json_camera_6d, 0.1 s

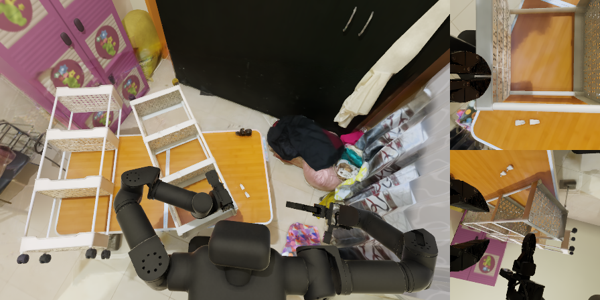R 293 251 1132, -93 -15 34, -30 -24 -92, 46. L -15 268 1179, -1 37 93, 91 -39 17, 3. Camera 1427, 1 -39 -92
{"right": {"position": [0.293, 0.251, 1.132], "rotation": [-0.215, 0.960, -0.178, -0.297, -0.237, -0.925], "gripper": 0.046}, "left": {"position": [-0.015, 0.268, 1.179], "rotation": [-0.424, -0.842, 0.333, 0.905, -0.389, 0.171], "gripper": 0.003}}

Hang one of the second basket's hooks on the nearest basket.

{"right": {"position": [0.292, 0.251, 1.132], "rotation": [-0.216, 0.960, -0.178, -0.297, -0.238, -0.925], "gripper": 0.046}, "left": {"position": [-0.010, 0.280, 1.178], "rotation": [-0.420, -0.843, 0.336, 0.907, -0.384, 0.171], "gripper": 0.000}}
